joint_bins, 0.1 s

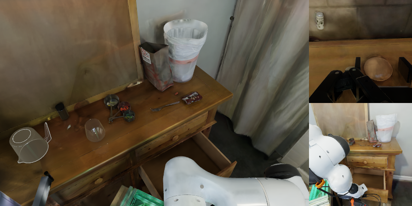R joints -65 85 12 -122 -39 196 -80, 309 -84 -393, 20 40 -89, -83 55 6, 62. Camera -198 -13 860, 62 30 -73, 42 -91 -1

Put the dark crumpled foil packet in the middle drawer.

127 117 128 118 127 128 129 255
